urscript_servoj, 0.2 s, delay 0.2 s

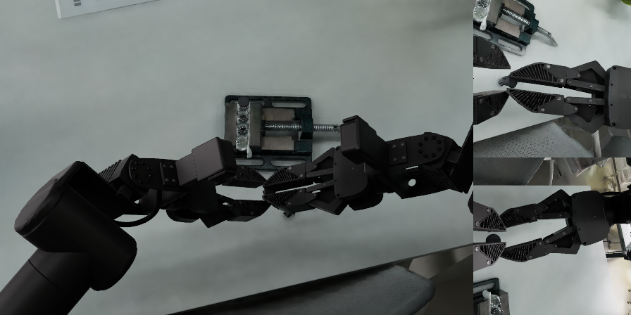R joints -37 -60 60 -113 -49 23 29, 413 -47 148, 17 81 -56, 96 -27 -11, 15. L joints -41 37 -56 -105 17 36 -52, 415 -26 130, -2 -74 -67, -100 3 0, 30. Camera 158 66 1095, 31 -7 -95, -22 -97 0
servoj([-0.6527, -1.0421, 1.0398, -1.9674, -0.8471, 0.4075, 0.5021]) # right
rq_move(220) # right
servoj([-0.7208, 0.6476, -0.9851, -1.8271, 0.2938, 0.6349, -0.9085]) # left
rq_move(184) # left

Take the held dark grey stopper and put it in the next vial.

rq_move(243) # right
servoj([-0.7205, 0.6777, -0.9707, -1.8454, 0.3057, 0.6305, -0.9230]) # left
rq_move(180) # left
